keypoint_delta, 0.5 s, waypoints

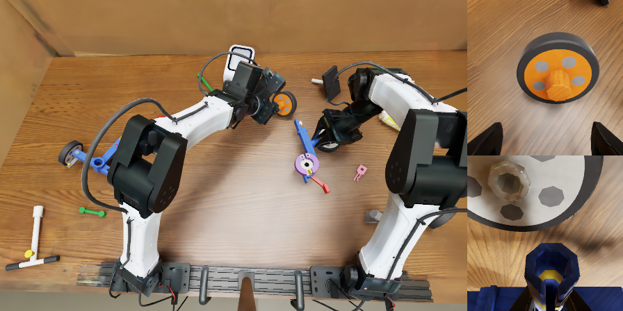R 210 682 322, -49 86 -12, 24 1 -97, 20. L 72 658 437, 51 72 47, 68 0 -74, 58. Camera 748, -4 92 38, 100 5 0

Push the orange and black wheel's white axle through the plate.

R500500500505500480495500520 L504506498499501496509501493
